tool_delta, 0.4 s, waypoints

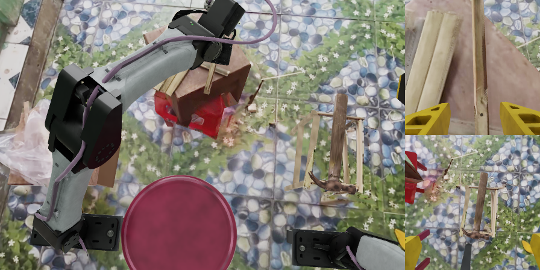R 360 414 184, 2 90 44, 100 0 -4, 94. L 14 662 413, 11 85 51, 97 1 -23, 41. Camera 1090, -2 97 26, 100 2 0

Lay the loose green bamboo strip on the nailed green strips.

L502503507500501500499
